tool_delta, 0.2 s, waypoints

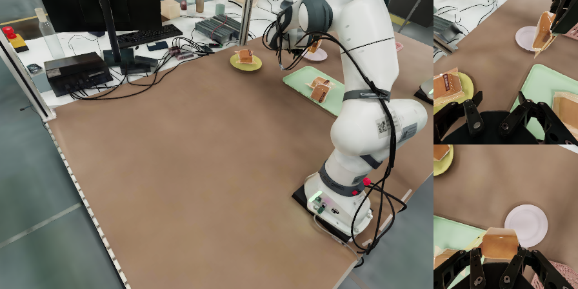R 618 636 1351, 3 100 3, 53 -4 85, 72. L 420 657 1219, 16 87 46, 95 0 -32, 88. Camera 766, 6 76 65, 100 -8 0

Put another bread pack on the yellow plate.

R501530503505501497499 L480545486497492512499
